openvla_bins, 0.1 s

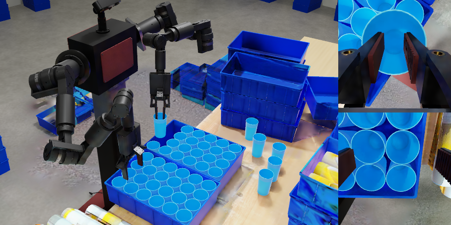R -144 239 1550, 3 83 56, -55 48 -69, 86. L -42 29 1804, -1 95 32, -100 -2 2, 24. Camera 1268, 0 -83 -56

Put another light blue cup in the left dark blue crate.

128 128 128 128 128 128 255 130 146 135 127 128 128 95
